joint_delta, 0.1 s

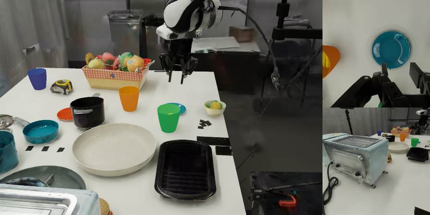R joints -63 40 8 -94 -5 142 -135, 404 -602 133, 9 -10 -99, -98 15 -11, 40. Camera 413 460 566, 4 -89 -46, -100 -4 0

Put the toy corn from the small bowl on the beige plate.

R438432505389503483408501
